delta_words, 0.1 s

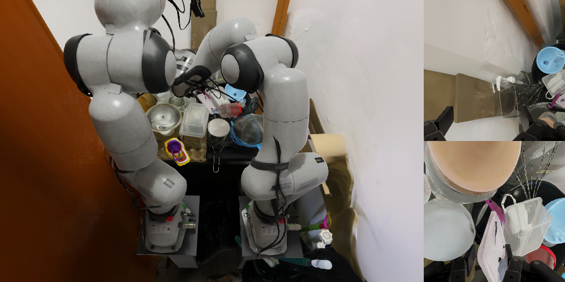R -76 771 891, 36 89 29, 88 -43 20, 44. L -48 385 998, 30 80 52, 6 53 -85, 89. Camera 959, -1 80 60, 100 2 0

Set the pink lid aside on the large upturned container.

R left 1 tipaway 0 close 41 L right 0 tipaway 0 open 1
